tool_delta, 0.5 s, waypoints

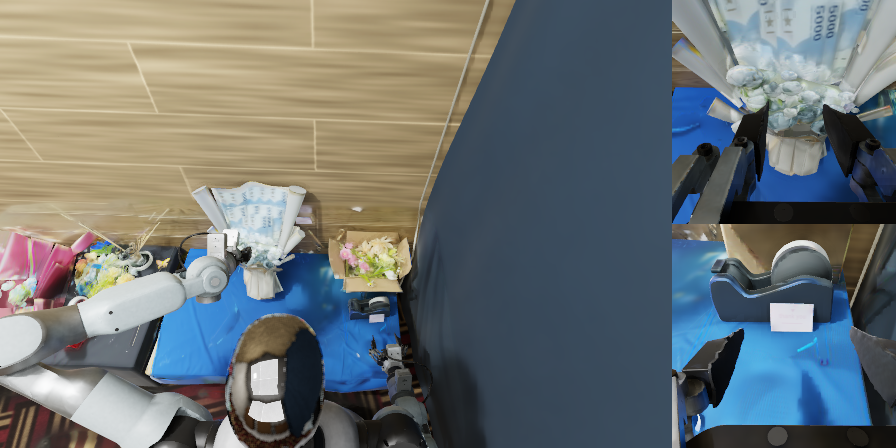R 208 1198 443, -10 39 91, 99 -1 11, 76. L -271 925 621, 3 69 73, 100 0 -3, 40. Camera 1286, 3 79 62, 100 -3 0

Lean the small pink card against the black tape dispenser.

done
